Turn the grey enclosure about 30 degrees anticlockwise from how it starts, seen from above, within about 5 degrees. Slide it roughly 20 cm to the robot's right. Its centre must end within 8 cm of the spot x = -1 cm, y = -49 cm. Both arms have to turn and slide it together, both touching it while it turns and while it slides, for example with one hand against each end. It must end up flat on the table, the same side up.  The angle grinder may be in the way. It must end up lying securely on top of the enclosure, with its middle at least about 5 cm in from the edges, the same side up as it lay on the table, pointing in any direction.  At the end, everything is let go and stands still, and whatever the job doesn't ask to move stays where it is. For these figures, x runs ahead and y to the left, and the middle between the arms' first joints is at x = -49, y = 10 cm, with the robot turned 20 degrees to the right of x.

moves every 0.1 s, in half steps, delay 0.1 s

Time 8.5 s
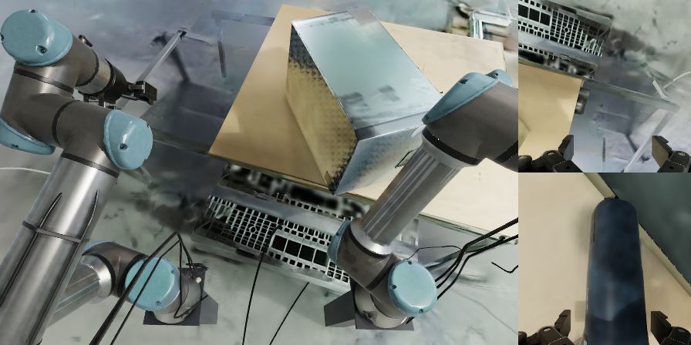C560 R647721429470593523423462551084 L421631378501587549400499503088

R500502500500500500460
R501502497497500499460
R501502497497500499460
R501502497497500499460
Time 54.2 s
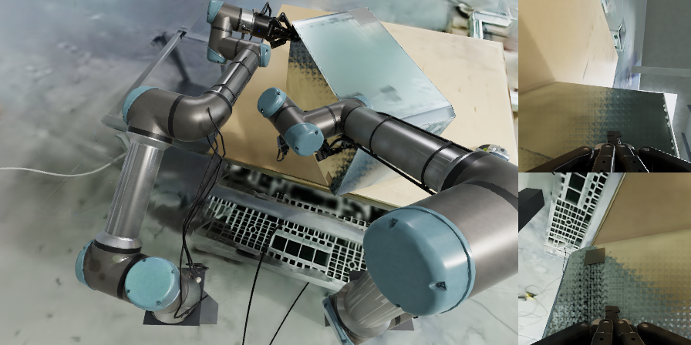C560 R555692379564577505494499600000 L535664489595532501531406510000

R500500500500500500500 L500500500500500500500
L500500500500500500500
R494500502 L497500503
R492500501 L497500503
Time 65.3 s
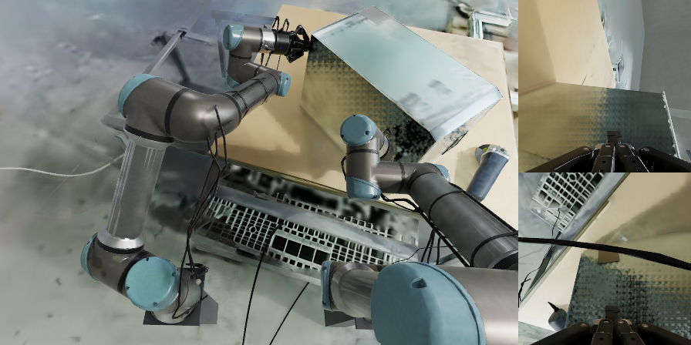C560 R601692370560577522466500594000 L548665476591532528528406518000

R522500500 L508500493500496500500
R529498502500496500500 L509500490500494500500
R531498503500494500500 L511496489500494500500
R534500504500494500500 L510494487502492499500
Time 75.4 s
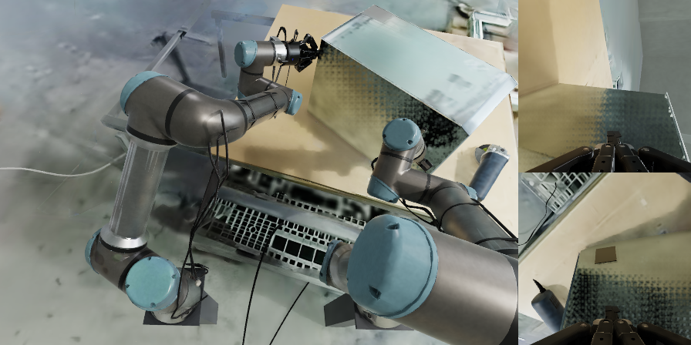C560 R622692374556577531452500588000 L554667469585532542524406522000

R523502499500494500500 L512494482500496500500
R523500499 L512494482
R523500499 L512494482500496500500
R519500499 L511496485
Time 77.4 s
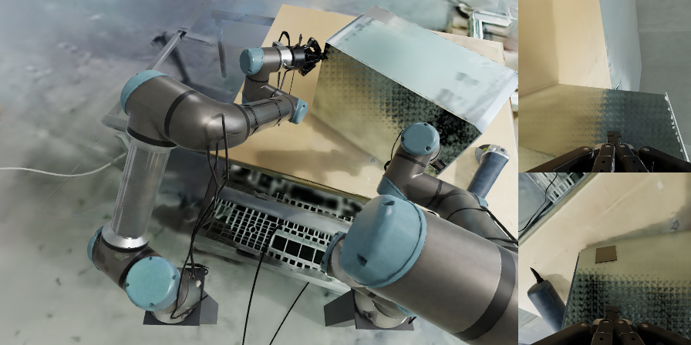C560 R630692375554576535446499584000 L556666465582532548523405523000

R508502499 L508496488500498500500
R509502501 L508496488
R508502499 L509496490
R506500500 L509496490
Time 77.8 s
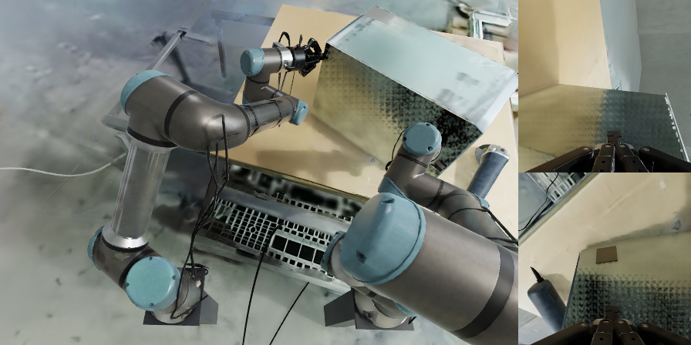C560 R631692375554577535446500584000 L556667465582532548523405524000

R504500500 L509496490
L507496491
L508496493
L508496493
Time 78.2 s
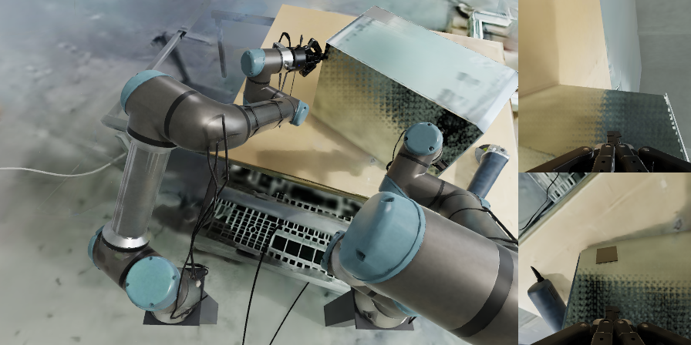C560 R631692375554577535445500584000 L556666465581532549523405524000

L508496493
L508496493
L508496493
L508496493
L508496493
L508496493
L508496493
L508496493
R495500493 L500494500
R489498487 L490492508
R482496481 L483492517
R481498479 L480492521
R479492480500498500540 L473490513500500500540
R481486479500498500540 L470488499500500500540
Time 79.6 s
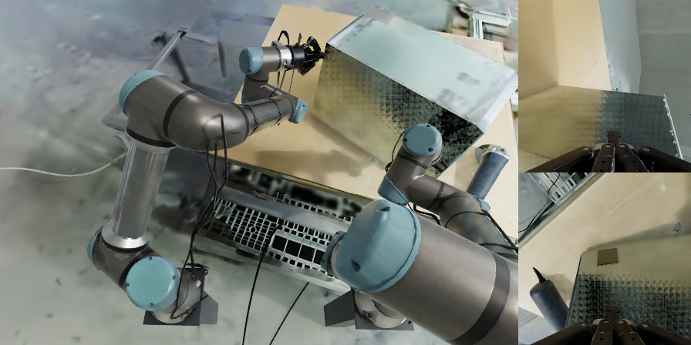C560 R630691373554577535446500584000 L555666466582532548523405523000

R479480480500500500540 L467484487500500500540
R479476480500500500540 L465478477500500500540
R479474480500500500540 L464476475500500500540
R481474479500500500540 L466476475500500500540
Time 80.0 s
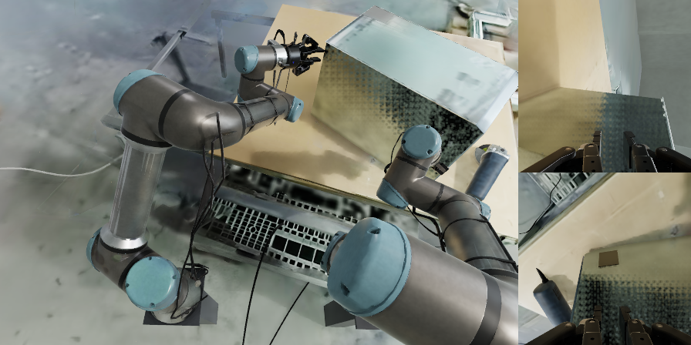C560 R628689371554577535445500584031 L551665465581532548523406524035

R485478484500500500540 L472480479500500500540
R485474484500500500540 L473476481500500500540
R485470484500500500540 L474472478500500500536
R483466485500500500533 L472468479500500500521
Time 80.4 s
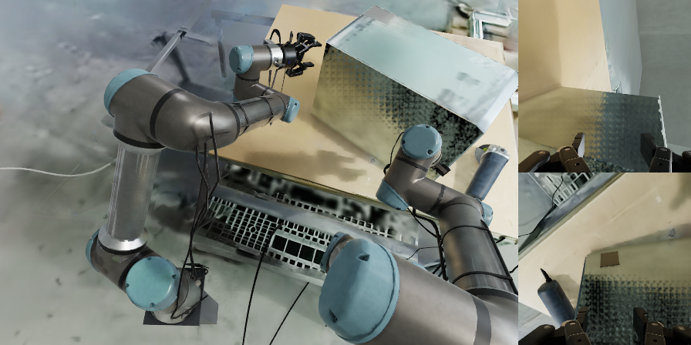C560 R626686369554577535445500584062 L548662463581532548523406524073

R483462485500500500518 L472466477500500500509
R483460483500500500508 L469464476500500500507
R483460483500500500506 L469464476
R483460483 L469464476
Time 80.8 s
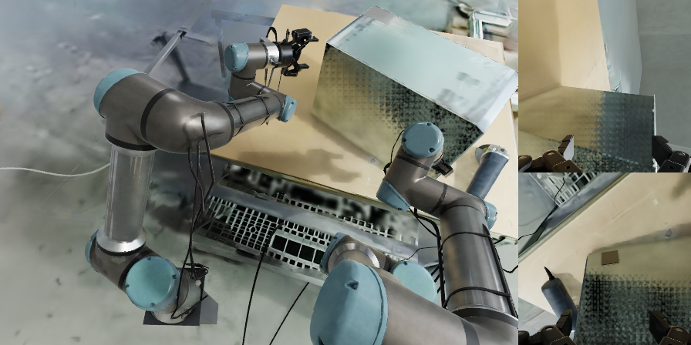C560 R624681367554576535445500584086 L544659460581532549523406524088

R486468486 L475472480
R490478491 L483480485
R493488494 L490486491
R497494497 L493492494
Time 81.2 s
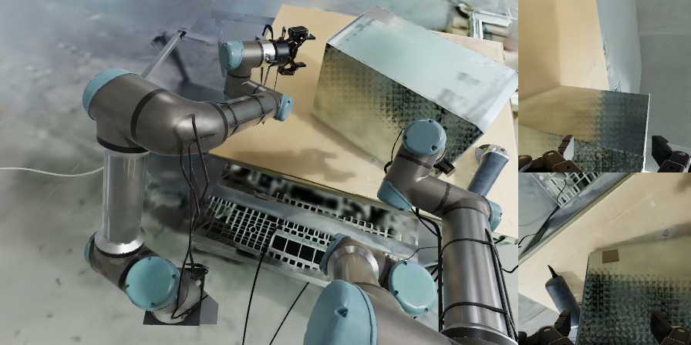C560 R622677365554576535445500584087 L541656458581532549523406524088

L497494497
L497496499
hold
hold
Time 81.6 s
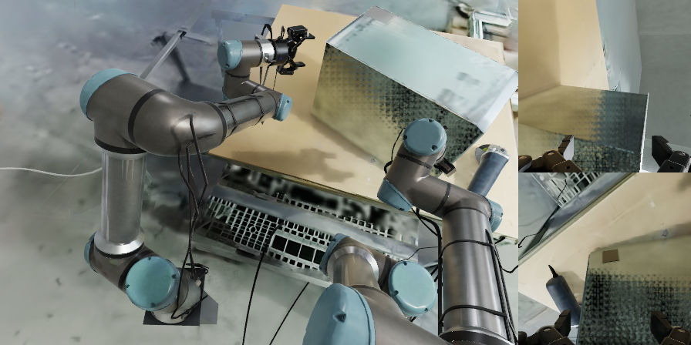C560 R622677365554576535445500584087 L541655458581532549523406524088

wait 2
R506502498
R521506487496498501500
R541512473491498506500
R562518454488496509500
R581524438485496510500
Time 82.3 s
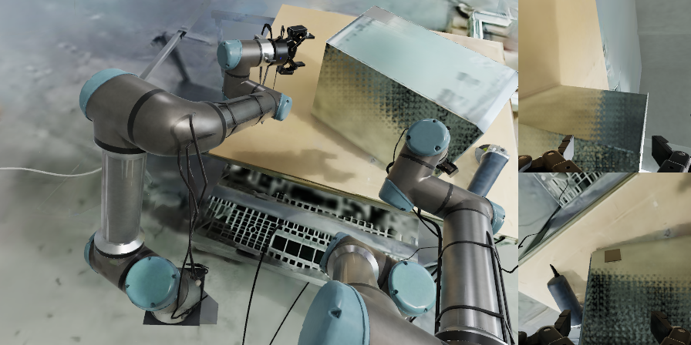C560 R624677364553577535445501583087 L541655458581532548523406524088

R594526422485494512500
R601526413488492513500
R601522407492492512500
R596518406495492510500
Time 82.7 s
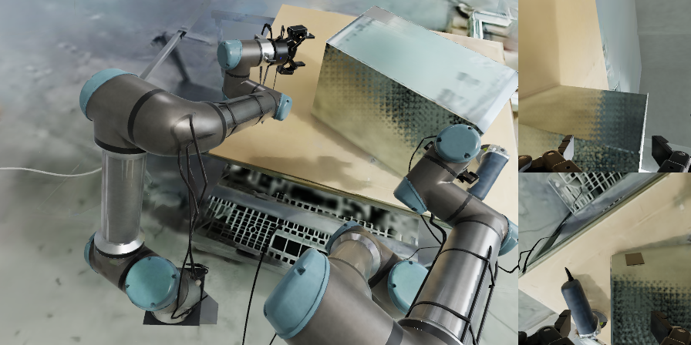C560 R635680355549582531443503582087 L541655458581532548523406524088

R590512411498492507500
R578508420501492504500
R564506432503494501500
R547504449
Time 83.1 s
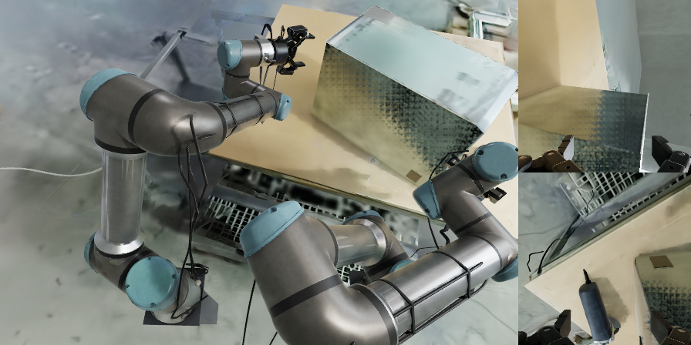C560 R646681345545584531440502580087 L541655458581532548523406524088

R530502467
R518502480
R509502490
R504502494
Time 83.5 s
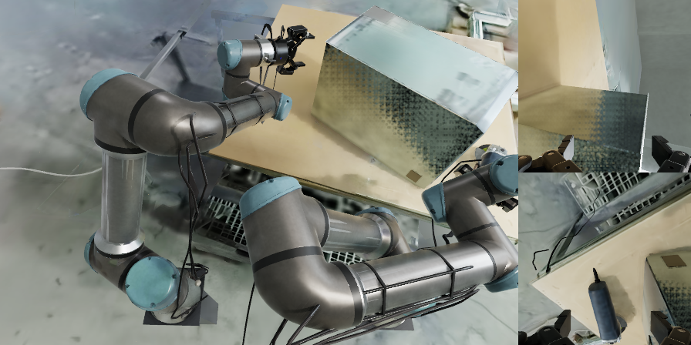C560 R650681340544583533439501579087 L541655458581532549523406524088

R501502497
hold
R504500500
R516492507499496503500
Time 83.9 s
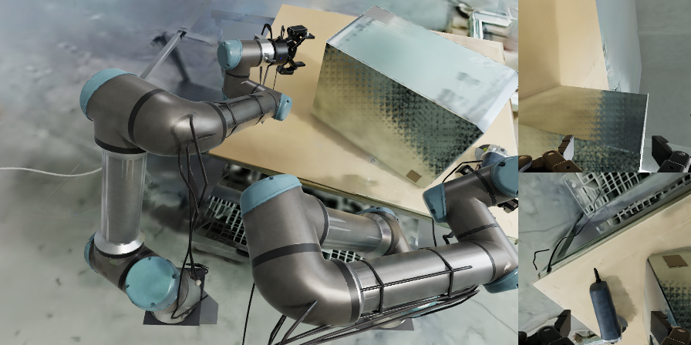C560 R650681339544583533439501579087 L541655458581532549523406524088

R534482517496494506500
R559472530493490509500
R585468546490488513500
R611472564487484516500
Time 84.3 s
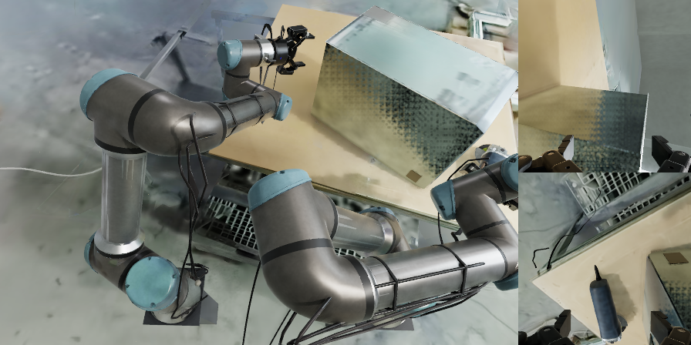C560 R654680341542585533437501578087 L541655458581532549523406524088

R635482580484482519500
R653502599482480520500
R663526614481478523500
R666552626478478521500
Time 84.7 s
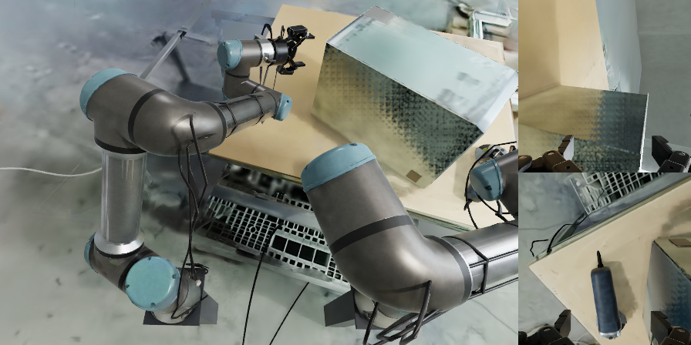C560 R666677348534589531433501574087 L541655458581532549523406524088

R660576635480478521500
R647594633479478519500
R626604624482480516500
R601598609485484512500
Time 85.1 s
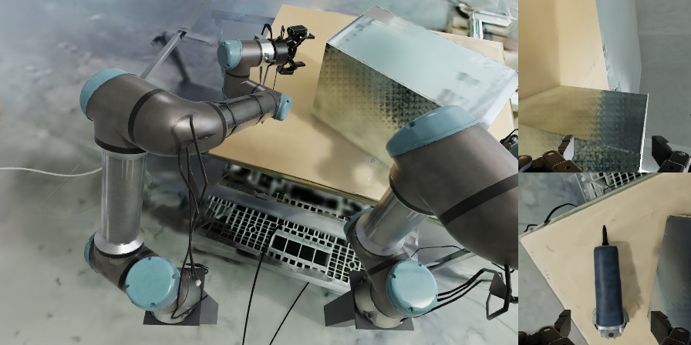C560 R688684364522594525426500567087 L541655458581532549523406524088

R572580584488488509500
R545556555491492506500
R527534535495496504500
R514518518
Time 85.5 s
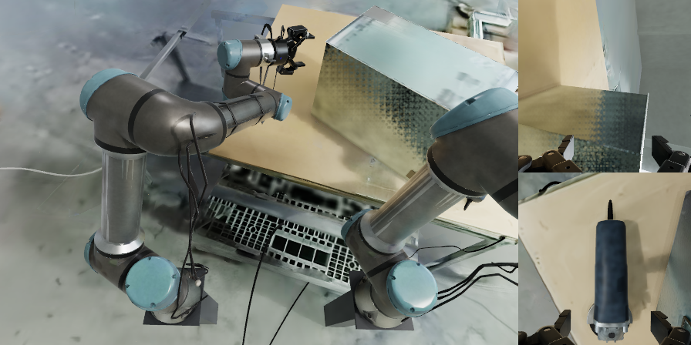C560 R698694375517596521422500563087 L541655458581532549523406524088

R506508510
R502504506
R500502506
R500502504
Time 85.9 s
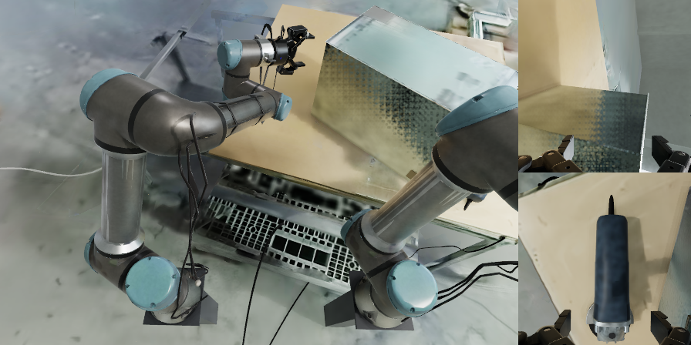C560 R699696376516597520422500562087 L541655458581532549523406524088

hold
hold
hold
hold
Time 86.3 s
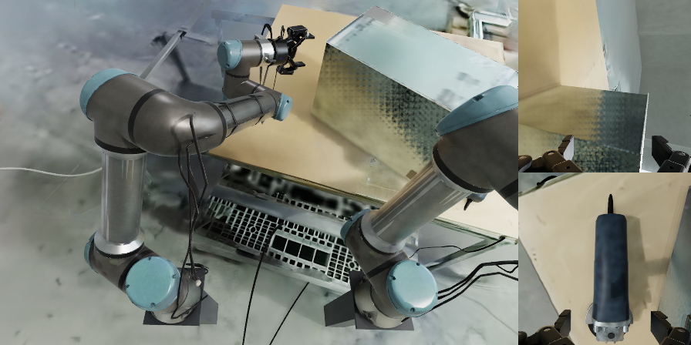C560 R699696376516597520422500562087 L541655458581532549523406524088

R501506502
R501514502
R501522504
R501526504
R501528504
R501526504
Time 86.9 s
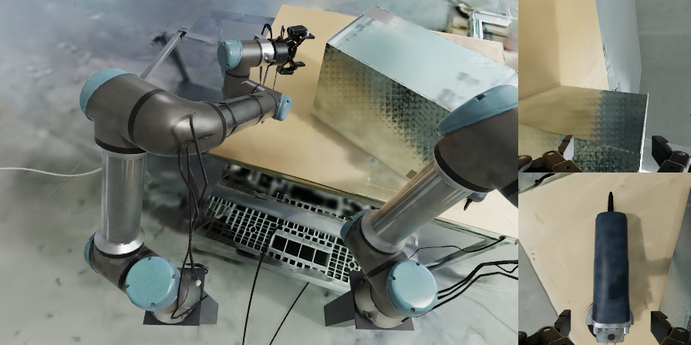C560 R699698377516597520422500562087 L541655458581532549523406524088

R501524504
R501522504
R501520502
R501518502
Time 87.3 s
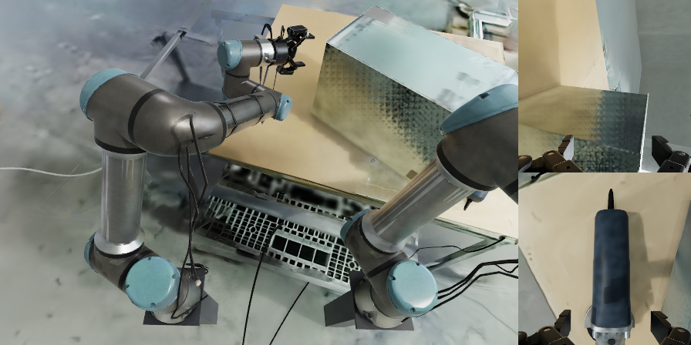C560 R700701378516597520422500562087 L541655458581532549523406524088

R501516502
R501516502
R501514502
R498514501
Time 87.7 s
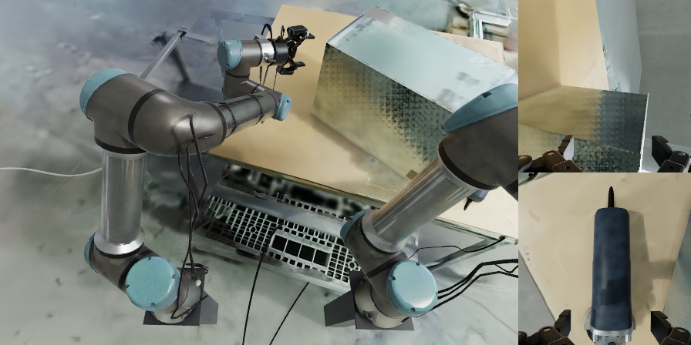C560 R700702378516597520422500562087 L541655458581532549523406524088

R498512501
R498512501
R500510500
R500510500
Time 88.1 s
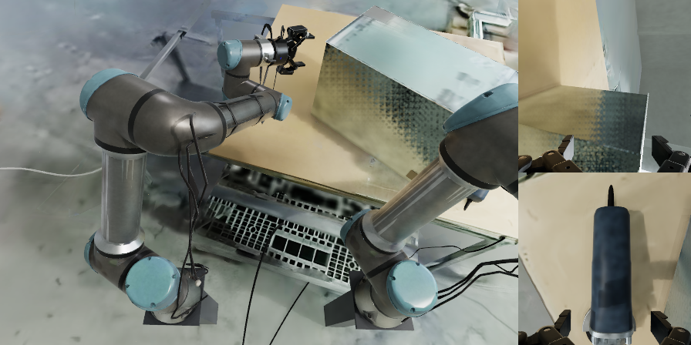C560 R700704378516597520422500562087 L541655458581532549523406524088

R500510500
R500510500
R500510500
R500510500
